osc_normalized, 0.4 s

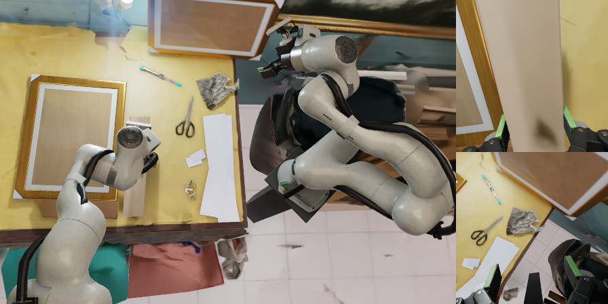R 347 -532 380, 46 0 -89, -1 -100 -1, 88. L 432 -36 91, 0 0 -100, -71 -70 0, 71. Camera 140 137 1513, 7 -30 -95, -69 -70 17

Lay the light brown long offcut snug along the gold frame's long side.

[0.000, 0.000, 0.000, 0.000, 0.000, 0.000, -1.00, 0.025, 0.030, -0.303, -0.002, -0.004, -0.005, 0.28]
